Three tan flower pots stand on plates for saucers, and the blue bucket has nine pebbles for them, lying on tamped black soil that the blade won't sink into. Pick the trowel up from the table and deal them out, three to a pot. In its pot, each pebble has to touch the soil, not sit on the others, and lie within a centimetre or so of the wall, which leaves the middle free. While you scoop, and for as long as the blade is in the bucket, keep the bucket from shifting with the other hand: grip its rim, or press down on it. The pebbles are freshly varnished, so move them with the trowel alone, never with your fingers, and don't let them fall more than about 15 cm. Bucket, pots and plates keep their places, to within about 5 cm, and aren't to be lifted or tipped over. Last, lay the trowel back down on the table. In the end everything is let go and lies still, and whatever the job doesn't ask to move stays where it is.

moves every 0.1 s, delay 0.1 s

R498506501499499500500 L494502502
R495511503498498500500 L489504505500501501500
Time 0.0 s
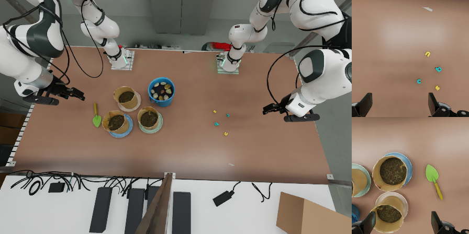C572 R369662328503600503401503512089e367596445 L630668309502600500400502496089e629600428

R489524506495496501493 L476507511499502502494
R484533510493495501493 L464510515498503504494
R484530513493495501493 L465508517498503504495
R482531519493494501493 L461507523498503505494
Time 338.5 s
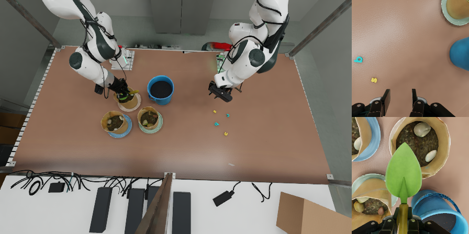C572 R423697355527596509506489599017e358595454 L560688347479598505417480552038e621593449

R500490476499505502490
R499490476498505502490
R499490478498504501490
R498490481498503500490
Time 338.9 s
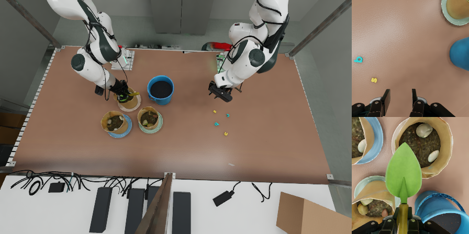C572 R424698352524597509509489599017e364594453 L560688347479598505417480552038e621593449

R498489484
R497489486
R498488487499502498490
R498488487499502497490
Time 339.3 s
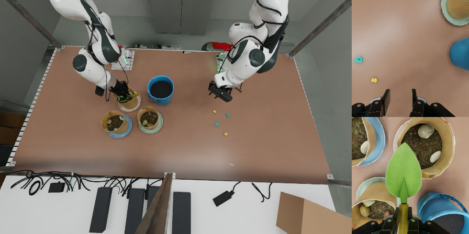C572 R424698351523597508510489599017e367594452 L560688347479598505417480552038e621593449

R498490489
R498494493
R500498497
hold
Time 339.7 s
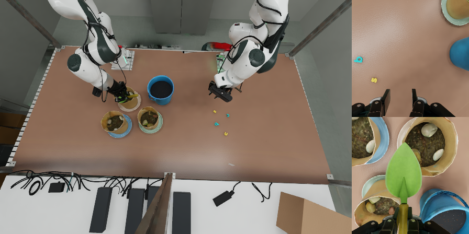C572 R423695347525596507511490599017e367594452 L560688347479598505417480552038e621593449

R501502501
hold
hold
hold
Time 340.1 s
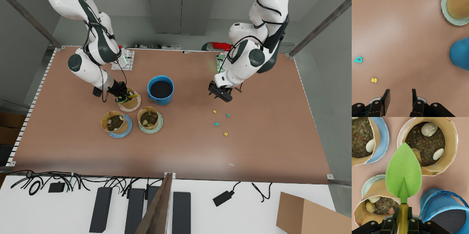C572 R423695348525597507511490599017e367594452 L560688347479598505417480552038e621593449

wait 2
R494501500500501501490
R488502499500502502490
R474505497500506504490
R460508495500509507490
R463508497501508507490
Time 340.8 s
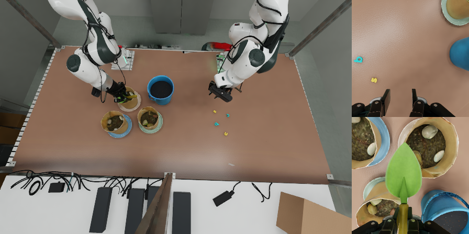C572 R420695346524597506514490599017e367594452 L560688347479598505417480552038e621593449

R461509498501509507490
R459510499501510507490
R453512498501511509490
R464510500501508506490
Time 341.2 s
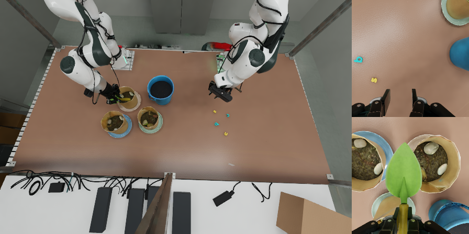C572 R408698344517598505523491597017e366594452 L560688347479598505417480552038e621593449

R464510500502509506490
R461510499502509507490
R454512498502511509490e498500498
R462511498501508509490
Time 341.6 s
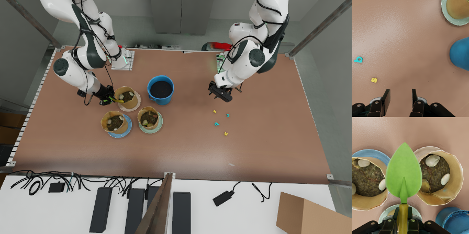C572 R398699343514599506531490595017e365594452 L560688347479598505417480552038e621593449

R460511498502509509490
R460512498502509509490
R454513496503510511490
R463511497502508509490
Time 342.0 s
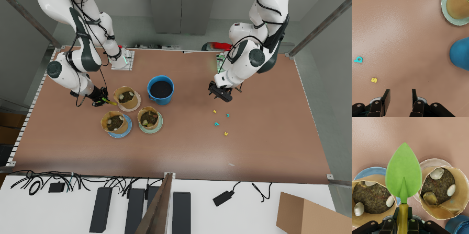C572 R386702342509599507539490592017e367595451 L560688347479598505417480552038e621593449

R462512496502509509490
R461514495503508509490
R454516494503509510490e553513482
R462514495503506509490
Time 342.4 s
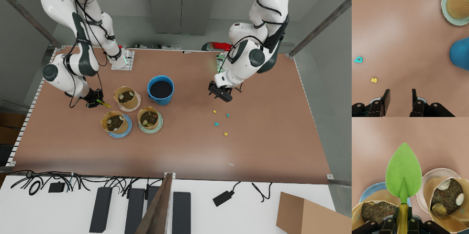C572 R376705341505600508548491587017e374596449 L560688347479598505417480552038e621593449

R461518495504506510490
R462522496504507509490
R457526495505508509490
R465522497504506507490
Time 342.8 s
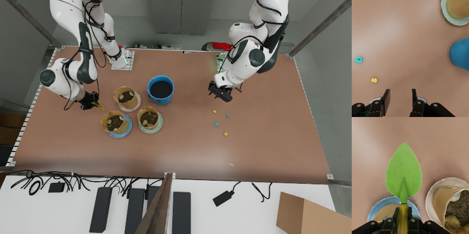C572 R365709340498599510555492583017e385599444 L560688347479598505417480552038e621593449

R465524497504506507490
R466525496504506506490
R463528495504507506490
R469523495503505505490
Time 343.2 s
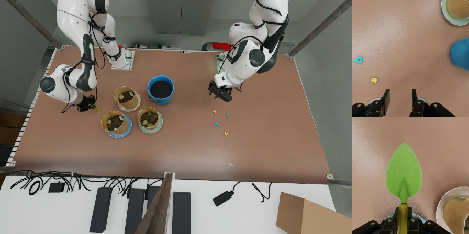C572 R355716339493599514560493579017e391604437 L560688347479598505417480552038e621593449

R466524495504505506490e515524471
R465525494504506506490e514526469
R462527493504506506490
R468522494503505505490
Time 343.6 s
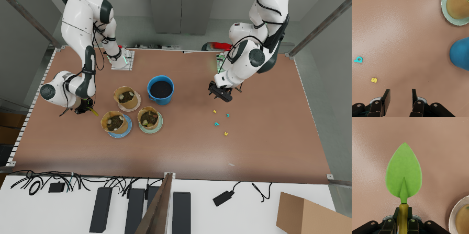C572 R346724338490598518565493576017e395610429 L560688347479598505417480552038e621593449

R468524495504505505490
R468526494504505506490
R468529494504506506490
R470535494505505506490
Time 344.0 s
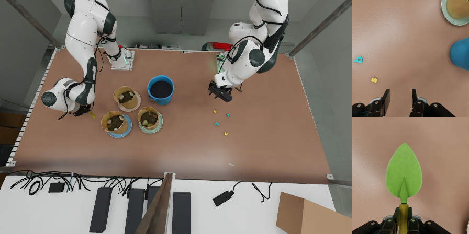C572 R337732338486596522569493572017e397617421 L560688347479598505417480552038e621593449

R474540494506505507490
R479540494505504507490e506541469
R485540494505503507490e508540473
R490535494504502507490
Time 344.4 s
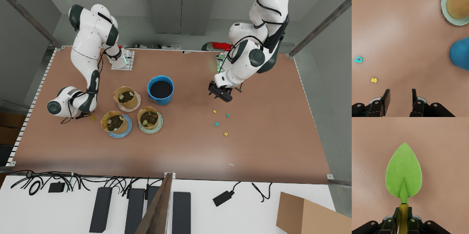C572 R330744338483594529572492569017e397627412 L560688347479598505417480552038e621593449

R494530494503502506490
R496520493502502504490
R496514493500502503490
R496509493499503502490
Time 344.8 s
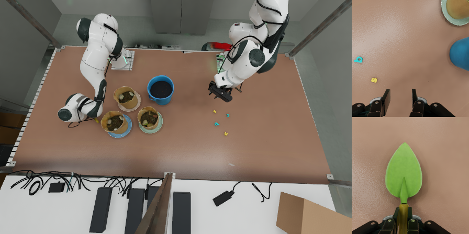C572 R329755338478592534572492569017e400637407 L560688347479598505417480552038e621593449

R497506493499503502490
R497504493498503502490
R498502493498503502490
R498502493498503502490
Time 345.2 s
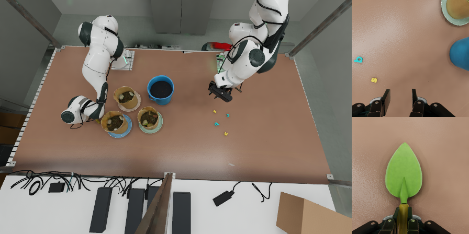C572 R329759338477591535572491569017e400640405 L560688347479598505417480552038e621593449

R497503492497503502490
R497502492497503502490
R497503493497503501490
R497504493497503502490
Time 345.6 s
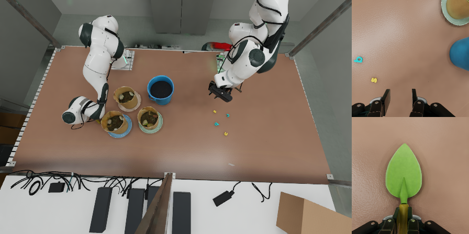C572 R329760338477591536572491569017e400641405 L560688347479598505417480552038e621593449

R498503492497503502490e499504498
R498502492497503502490
R498501492497503502490
R498501492497503502490
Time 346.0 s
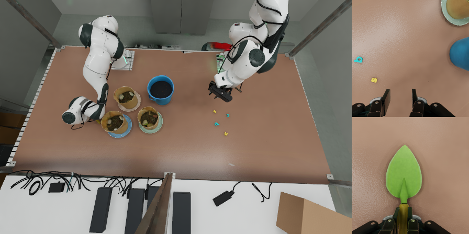C572 R329761339477591536572491569017e400641405 L560688347479598505417480552038e621593449

R498501492497503502490
R498501492497503502490
R498501492497503502490
R498501492497503502490
R498501493497502502490
R498500494498502501490
R499499496499501501514
R499498497499501501509
R499497498499501500523
R499497498499501500518
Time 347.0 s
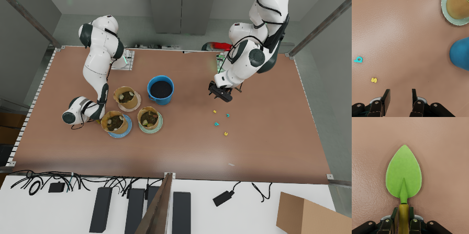C572 R329761339477591536572491569025e400641405 L560688347479598505417480552038e621593449

R499494497499501500512
R499491495
R501484492
R503477490
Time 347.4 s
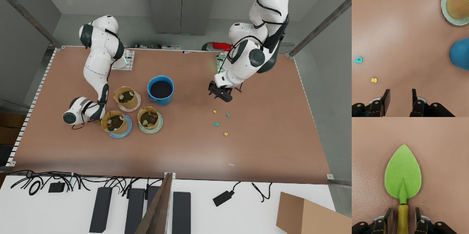C572 R329762339478590536572490569040e400642404 L560688347479598505417480552038e621593449

R503463489
R503452489
R503436491
R503425495
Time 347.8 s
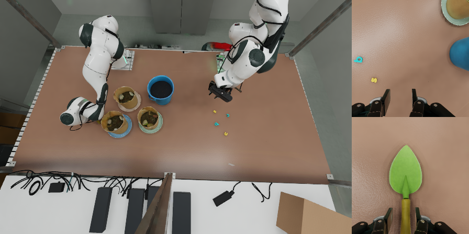C572 R330756336478591536572490569040e400641405 L560688347479598505417480552038e621593449

R503417499e500461523
R503415501e499460525
R501427504
R499442505
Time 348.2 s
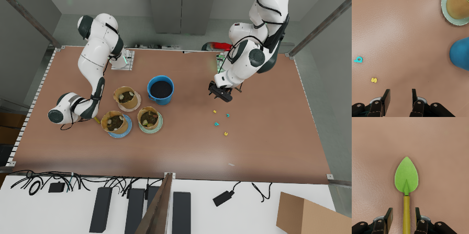C572 R331736333478591535572491569040e401635409 L560688347479598505417480552038e621593449

R497463506
R495477507
R494485508
R493487508
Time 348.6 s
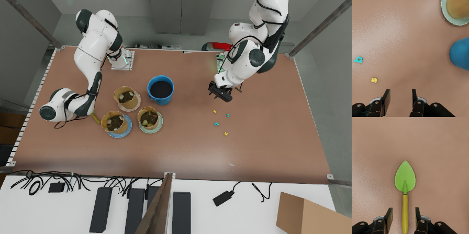C572 R333728332478591535572491569040e401631411 L560688347479598505417480552038e621593449

R493487507
R495488506
R498491505
R500495505
